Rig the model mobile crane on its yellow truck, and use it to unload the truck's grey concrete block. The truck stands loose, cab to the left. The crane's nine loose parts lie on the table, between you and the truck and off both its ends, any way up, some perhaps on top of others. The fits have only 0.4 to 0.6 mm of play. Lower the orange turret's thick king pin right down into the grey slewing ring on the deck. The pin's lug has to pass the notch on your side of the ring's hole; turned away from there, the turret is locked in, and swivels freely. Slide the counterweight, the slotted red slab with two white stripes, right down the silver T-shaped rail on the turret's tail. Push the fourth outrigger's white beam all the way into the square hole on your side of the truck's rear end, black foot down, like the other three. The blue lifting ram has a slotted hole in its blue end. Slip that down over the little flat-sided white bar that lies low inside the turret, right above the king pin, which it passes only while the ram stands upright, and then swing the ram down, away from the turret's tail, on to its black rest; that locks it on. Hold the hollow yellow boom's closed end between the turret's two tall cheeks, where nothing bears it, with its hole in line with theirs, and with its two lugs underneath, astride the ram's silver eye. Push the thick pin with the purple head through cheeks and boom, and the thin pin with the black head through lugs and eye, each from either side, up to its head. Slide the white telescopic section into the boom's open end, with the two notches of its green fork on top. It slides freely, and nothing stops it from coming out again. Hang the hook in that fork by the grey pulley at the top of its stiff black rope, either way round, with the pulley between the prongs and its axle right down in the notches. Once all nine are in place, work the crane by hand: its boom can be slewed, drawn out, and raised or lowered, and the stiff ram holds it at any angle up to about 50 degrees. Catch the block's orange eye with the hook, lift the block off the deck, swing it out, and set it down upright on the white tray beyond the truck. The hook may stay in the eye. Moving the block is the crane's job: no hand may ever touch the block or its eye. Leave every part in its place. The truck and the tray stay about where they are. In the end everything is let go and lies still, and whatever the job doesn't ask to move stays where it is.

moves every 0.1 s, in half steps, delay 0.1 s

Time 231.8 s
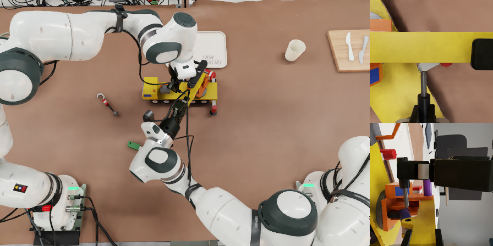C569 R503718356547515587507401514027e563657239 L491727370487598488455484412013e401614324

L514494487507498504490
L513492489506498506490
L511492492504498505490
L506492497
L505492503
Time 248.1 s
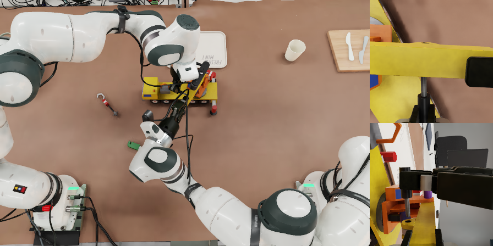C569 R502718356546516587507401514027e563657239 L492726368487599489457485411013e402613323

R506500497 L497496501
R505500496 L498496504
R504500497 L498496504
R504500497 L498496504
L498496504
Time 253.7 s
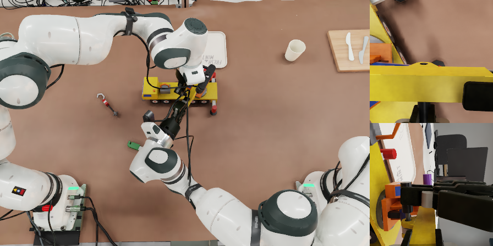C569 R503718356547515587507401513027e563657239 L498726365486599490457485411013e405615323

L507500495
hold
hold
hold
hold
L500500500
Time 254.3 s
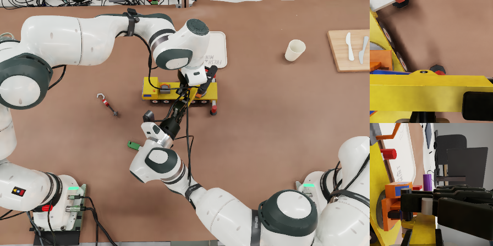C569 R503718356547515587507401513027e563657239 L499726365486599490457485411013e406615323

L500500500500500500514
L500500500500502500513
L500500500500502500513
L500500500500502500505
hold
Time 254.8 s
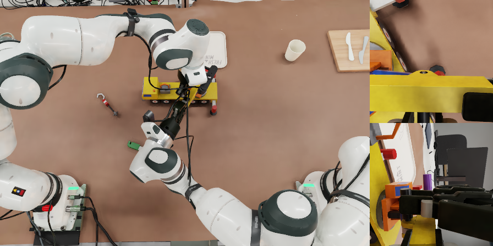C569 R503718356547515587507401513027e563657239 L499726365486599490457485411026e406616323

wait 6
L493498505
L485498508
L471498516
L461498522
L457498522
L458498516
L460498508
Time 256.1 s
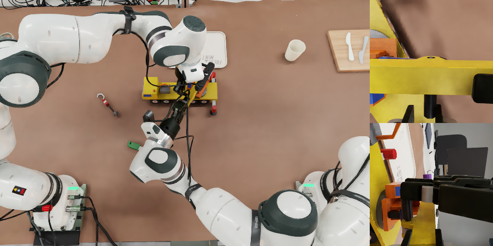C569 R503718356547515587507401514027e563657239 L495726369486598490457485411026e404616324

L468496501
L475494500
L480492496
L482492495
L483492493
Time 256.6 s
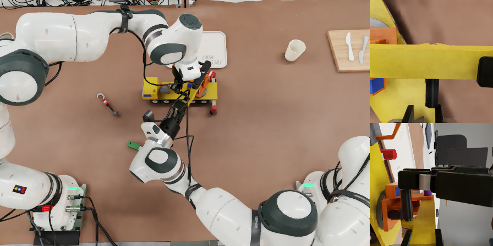C569 R503718356547515587507401514027e563657239 L493727370486598489457484411026e403615324

L482492495503502499475
L484492496503502499475
L488494496503500499476
L494496494501500498492
L500500496
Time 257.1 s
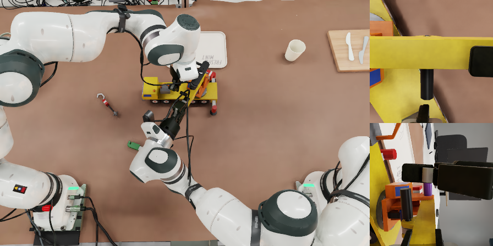C569 R503718356547515587507401514027e563657239 L491725369486599491456486411000e402613323

L505502496
L506502497
L505502498
L505502498
L505502498
L505502498
L511502497
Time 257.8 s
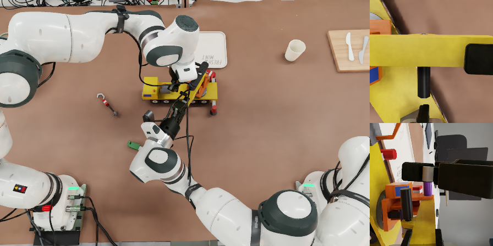C569 R503718356547515587507401514027e563657239 L491725369486599491456486411000e401612322

L514502494
L519502494
L523502492
L524502493
L524502493
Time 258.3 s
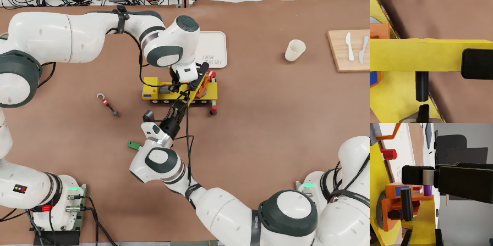C569 R503718356547515587507401514027e563657239 L492725368486599491456486411000e402612322

L522504498
L518504500
L515504501
L515504501
L515504501
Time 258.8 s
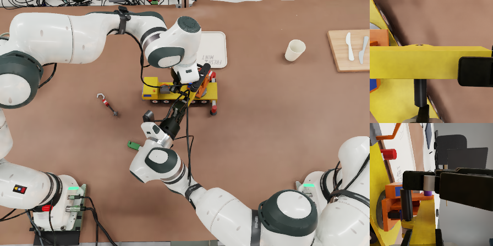C569 R503718356547515587507401514027e563657239 L493725367487599491455486412000e402613322

L512506502
L509506500
L505504498
L505502498
L504500497
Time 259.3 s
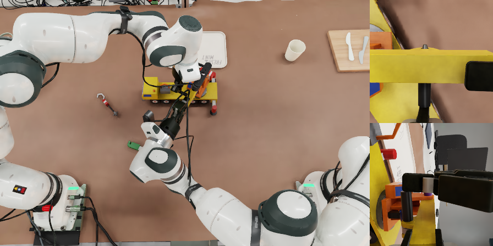C569 R503718356547515587507401514027e563657239 L494726368486599490456485411000e403614323

L504500497
L504500497
L504500497
L504500497
L504500497
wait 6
R500500500 L493502505499500502500
R501500498 L483504511
R501500498500500500519 L483504511
R501500498500500500519 L483504511
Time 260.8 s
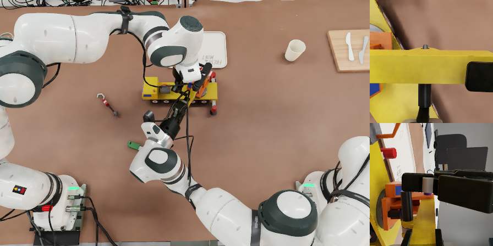C569 R503718355547515587507401514027e563657239 L494726368486599490457485411000e403614323

R501500498500500500519 L485504512
R503500499500500500511 L485504512
R504500500 L485502512
R504500500 L485500512
R504500500 L488498510
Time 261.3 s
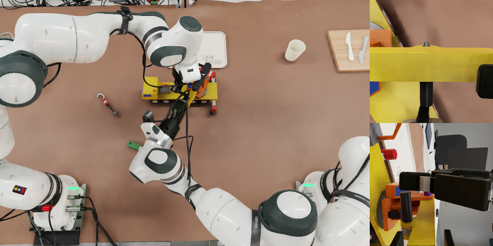C569 R503718355547515587507401514046e563657239 L493727368486598490457484411000e403614323

R504500500 L493496505
R504500500 L495496502
R504500500 L496496498
R504500500 L498496499
R498498490 L493488501
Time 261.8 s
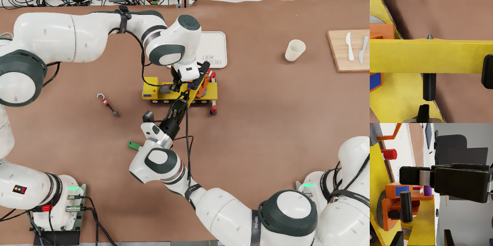C569 R503718355547515587507401514046e563657239 L492727369486598489457484411000e403614324

R492496480 L486478504
R477490449 L480450508
R462484421 L473422508
R479456398485502515500 L474418507
R503432388469504529500 L477424501
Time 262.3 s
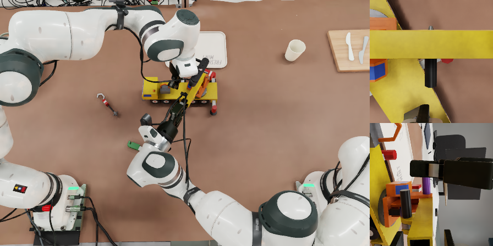C569 R499716349546515587508401513046e566652237 L490720372485598490456484411000e401613323

R559410405451508546500 L483450493
R611398423433512558500 L489474487
R659418455421514564500 L494490486
R689454476414516565500 L495498484
R700496495411516561500e717242599 L495498484
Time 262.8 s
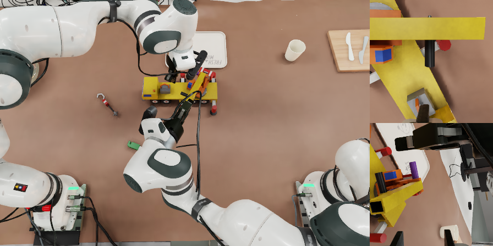C569 R512691341539550577541415534046e583624233 L488714373485598491456485411000e399610321

R684526502414514556500e707294618 L495498484
R631548488431508540500 L493498487
R606550500436506536500 L493498492
R557542490455502526500 L493496496
R567518519455506530500 L494494499
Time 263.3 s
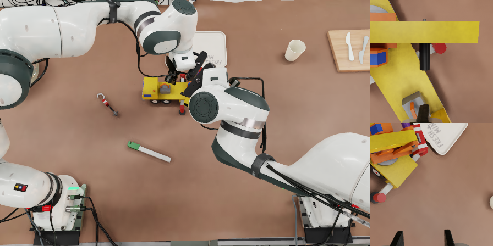C569 R541692348526585545565450557046e611594247 L488714371485598489457484411000e399609320

R573510550449512536500 L494498490502500501540
R586504582442516542500 L493504483502500501540
R571508596443516540500 L489518456505498503538
R548518598444514538500 L485530433507498504526
R513522570453510529500 L476542399513494505513
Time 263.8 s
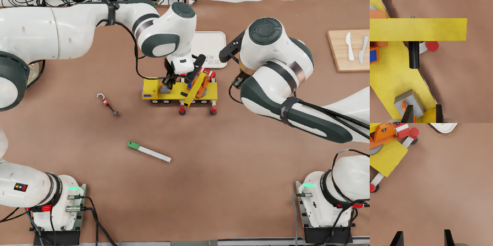C569 R561691364509598517579483559046e620589259 L486715366483598490456483412039e398606317

R488516548462506521500 L469550375517492507500
R471508521475502514500 L461554360519492508500
R467498503484498509500 L455552354520492509500
R470492493490496506500 L454552356523494508500
R476490490492496502500 L457550359525494509500
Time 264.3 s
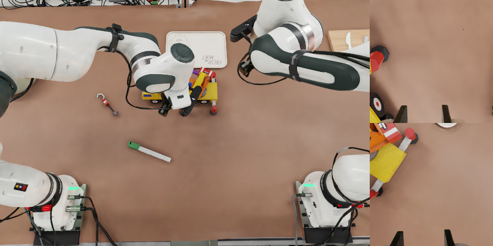C569 R562694372501600503582498558046e623587275 L479727339478597495459486410040e398599307

R479490489494498503500 L461548364526494507500
R479492489494498503500 L466546367527496505500
R481496492495498502500 L476540388525498504500
R488498496 L482534407526500502500
R494502499 L496522439522500501500
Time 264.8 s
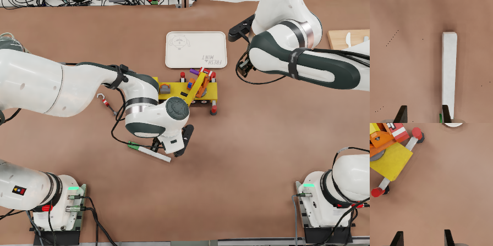C569 R559693370500600501581499559046e623587275 L470737312471596503463492407040e399594296

R498504504 L506512463517502498500
R503504504 L517502489514502496500
R503502504 L522498505513502493500
L526496511513502493500
L526494511511504492500
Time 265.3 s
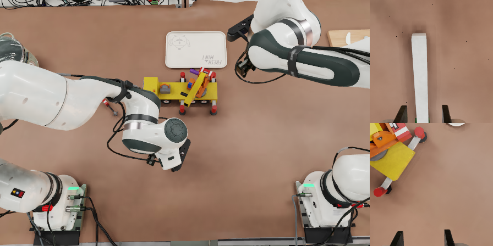C569 R559693371500600499581501558046e623587277 L467739306469595506464494407040e400594294

L527494510511504492500
L527494510510504494500
L521494507509502496500
L517496502506502497500
L512496502
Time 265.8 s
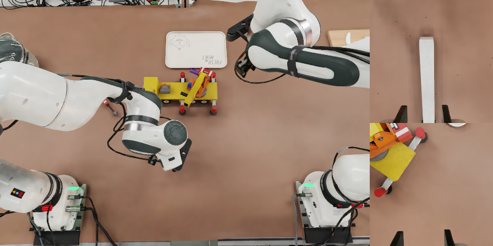C569 R559693370499600499581501558046e623587277 L469739307472595510463499407040e400594293

L508498502
L503498504
hold
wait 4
L500510500
L502520496
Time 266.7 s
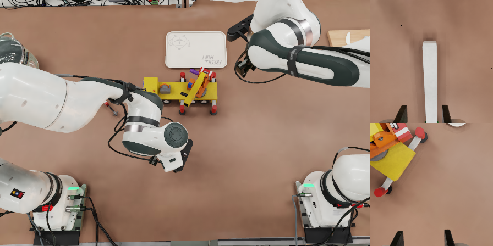C569 R559693370500600499581501558046e623587277 L470738307473595511462500407040e401594293

L502542492
L504566484497496501500
L502580479495496502500
L497586476493496501500
L497578480491498500500
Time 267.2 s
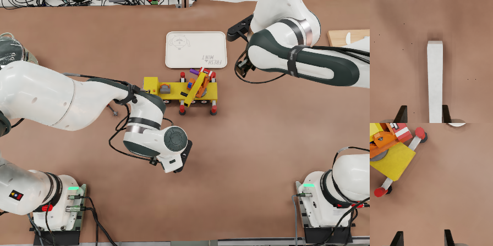C569 R559693370500600499581501558046e623587277 L469745308472595514463503407040e403596297

L497566485491498500500
L499550488493498501500
L501540489
L507528488
L507520486
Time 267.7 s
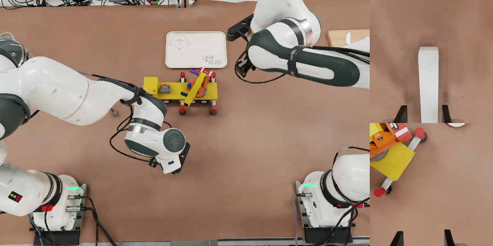C569 R559693370500600500581500558046e623587277 L468753308472595512464501407040e406600302

L509516487
L507516486
L507516488
L507516488
L506514489
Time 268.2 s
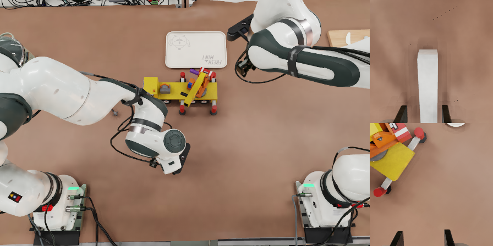C569 R559693371500600500581500559046e623587277 L468753308472595512464501407040e407601303

L505512491
L503508495
hold
hold
hold
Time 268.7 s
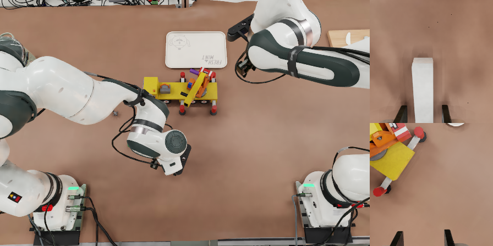C569 R559693370500600500581500558046e623587277 L469755307472595510464499407040e408602304

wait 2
L500500500500500500460
L500500500500500500460
L500500500500500500461
L496502500500500500477
L495502502500500500482
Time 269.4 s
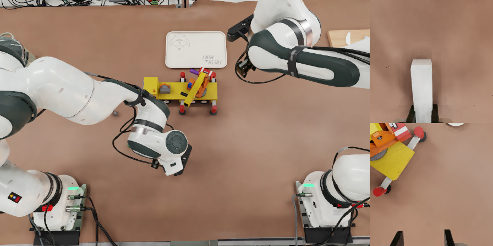C569 R559693370500600500581500558046e623587277 L470754306472595511464500407019e408602304

L495502502500500500482
L495502502500500500482
L495502502
L495502502
L495502502
L495502502
L495490502
L493478501
L493448501
L493418501
L492406502
L485406508
L476426507
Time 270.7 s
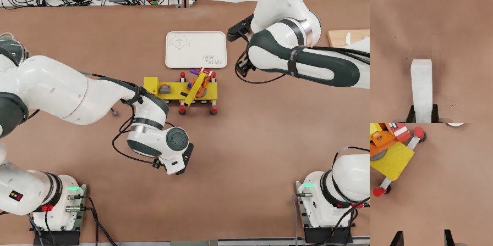C569 R559693370500600500581500558046e623587276 L472747306474596509465500406019e405599302

L471450503502504505490
L468468497499504506490
L467478494497502505490
L470480493497502505490
L472480494
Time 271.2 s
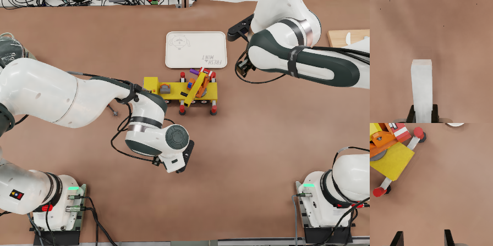C569 R559693371500600500581500558046e623587276 L472743307474596510464500407019e403596297

L477478497
L484480501
L492484502
L498490504
L502496501
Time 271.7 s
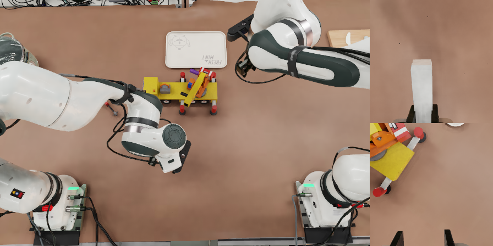C569 R559693371500600500581500558046e623587276 L468741307472595511463500407019e401594294

hold
L504506497
L504506497
L504506497
L504506497
L504506497
L504506497
L504506497
L504506497
L504504497
L504504500
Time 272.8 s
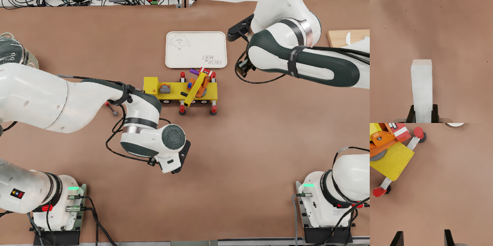C569 R559693371500600500581500558046e623587276 L468741306472595511463500407019e401594293

L506502501
L505500503
L505498503
L504498502
hold
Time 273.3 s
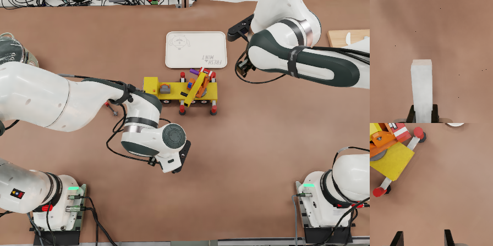C569 R559693371500600500581500558046e623587276 L469741306472595510464499407019e401594294

hold
hold
hold
R496500498500492504488 L506492506501508498490
R493498496501486507488 L511482510501514498490
R484494492501466516489 L526458527501536494490
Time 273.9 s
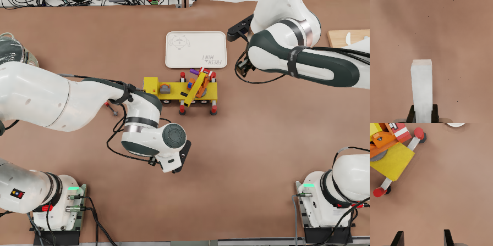C569 R559693371500600500580500560034e623587276 L469740307472596510461499408019e400593293

R475490487500448525500 L539434541504552488490
R465484481505426537500 L553400562509574487490
R459480478508414545500 L556374577515590485490
R457478475518406548500 L557358585524600488490
R455478474521404550500 L557350589532604490490
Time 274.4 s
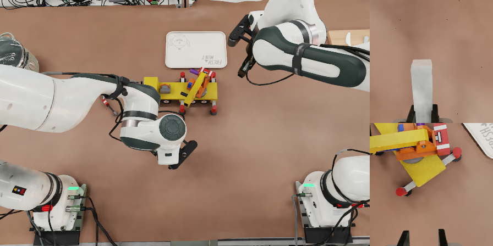C569 R552691369478597499545512589034e624587272 L482727316489598518423503436019e396590285

R453478473530404550500 L553352589539604496490
R453480473535404550500 L550356585541604499490
R452480475543408552500 L550360585545602505490
R450480476547410552500 L554364583545598508490
R450480476553414553500 L550378572545586510490
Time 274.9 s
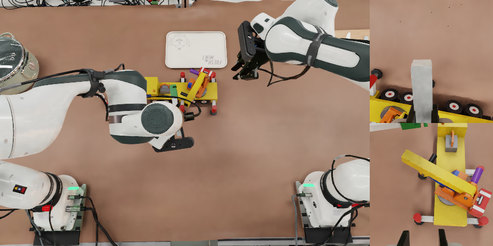C569 R543687364449586496483494598034e628586268 L496701332511591539401511502019e390587267

R450478476558416553500 L548390564545576510490
R449476477564422554500 L533418549536556510490
R449474477570424555500 L522440536528540508490
R447472476571430549500 L508462523520524506490
R460478481551452536500 L501476514514514503490
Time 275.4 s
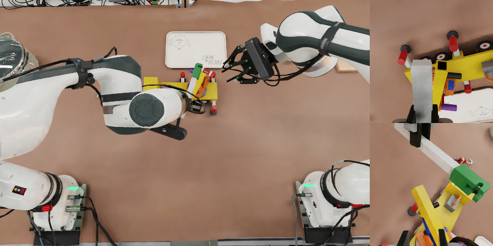C569 R535683361426567495449449569034e633586268 L504687340523585548408504538019e388586264

R471486487534470529500e612504584 L496484507512508502490
R456516481531468528500e743572742 L494486506511504501490
R470496493533474531500e779604752 L494486508509504500490
R460500481554460542500e829690819 L494486508509502500490
R445508467571446558500e844772863 L492488507509502500490
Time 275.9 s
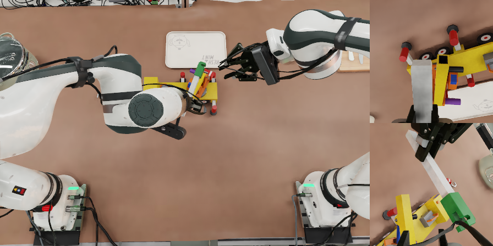C569 R533675363421561500446431549034e648588275 L504686341524584549409502541019e388586263

R426524447585436570500e832844895 L493492505507500499490
R402550424595424582500e796908915 L493496501
R375578398595420586500e737940911 L492500498
R348592372593418590500e668958888 L494504499
R334590356579424585500e602930841 L496504498
